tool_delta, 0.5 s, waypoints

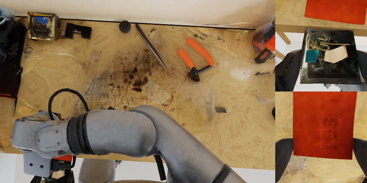R -183 647 -32, -1 100 -2, -99 -1 16, 76. L -202 701 -147, 6 60 80, 100 -5 -4, 70. Camera 699, -1 100 7, 100 1 0

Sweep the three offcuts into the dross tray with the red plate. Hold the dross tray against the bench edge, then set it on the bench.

R500490499501506500458 L500500500500500500459
